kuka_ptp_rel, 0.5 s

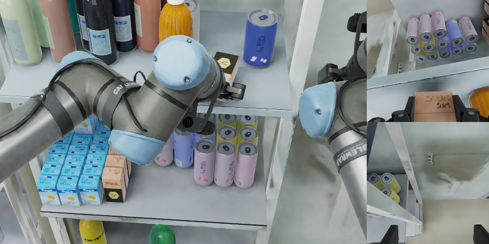R joints -73 -54 -111 -78 82 16, 375 -342 442, 50 -1 -87, -2 -100 0, 88. L joints -130 -67 -107 -57 106 160, 315 -61 472, 62 -15 -77, 24 97 0, 48. Camera -419 -55 1145, 69 5 -72, 7 -100 0

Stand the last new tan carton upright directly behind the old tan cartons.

L: PTP_REL {A1 5.70, A2 16.72, A3 -5.13, A4 -10.30, A5 -12.78, A6 -12.68}
L: GRIP(30.0)
